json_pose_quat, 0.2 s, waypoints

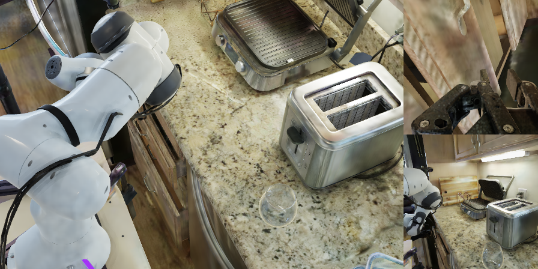R 250 589 -237, 48 20 -85, -85 35 -40, 28. Camera 47 -547 1052, 25 55 -80, 91 -42 0
{"arm": {"position": [0.250, 0.589, -0.237], "rotation": [0.263, -0.567, 0.778, -0.066], "gripper": 0.028}}

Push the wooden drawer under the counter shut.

{"arm": {"position": [0.271, 0.594, -0.234], "rotation": [0.281, -0.564, 0.772, -0.076]}}
